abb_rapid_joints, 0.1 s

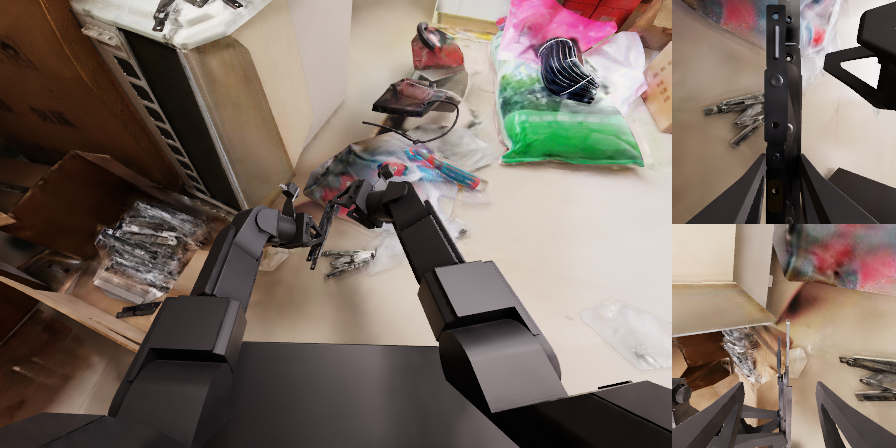R joints -24 -4 11 -52 -55 -5 53, 616 -1 203, 33 70 -64, -16 -62 -77, 55. L joints 15 0 -1 58 37 -21 -64, 545 60 174, 21 -67 -71, -20 -74 64, 25. Torso joints 307. Base. Camera 220 23 794, 51 -1 -86, 2 -100 2
T_ROB_R: MoveAbsJ [-23.7,-3.7,10.8,-52.1,-55.5,-5.0,52.8], vmax, fine, tool0;
T_ROB_R: g_MoveTo 54.8;
T_ROB_L: MoveAbsJ [15.1,0.4,-1.0,58.3,37.0,-21.2,-63.8], vmax, fine, tool0;
T_ROB_L: g_MoveTo 25.4;
Set_torso [306.8];
Set_base [0.0,0.0,0.0];

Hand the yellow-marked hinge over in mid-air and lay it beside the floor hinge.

T_ROB_R: MoveAbsJ [-23.7,-3.6,10.9,-52.0,-55.5,-5.0,52.8], vmax, fine, tool0;
T_ROB_R: g_MoveTo 56.5;
T_ROB_L: g_MoveTo 0.0;
Set_base [-0.1,-0.1,0.0];
